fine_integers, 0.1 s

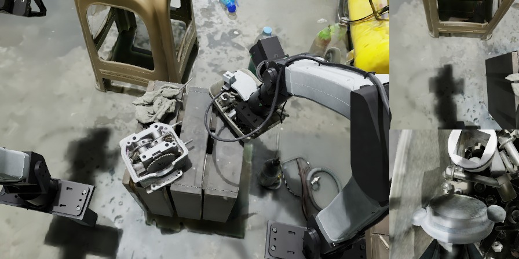R 270 -115 41, 4 32 -95, 84 -53 -14, 20. L 280 352 309, 45 -2 -89, -1 -100 2, 98. Camera -113 -74 720, 44 9 -89, 19 -98 -1
27000,-11455,4119,-25217,-13565,-2800,1967,27960,35152,30894,30385,-153,7248,9813

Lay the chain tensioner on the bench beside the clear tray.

26781,-12891,9219,-25284,-13537,-2965,0,27952,35148,30907,30383,-155,7252,9820
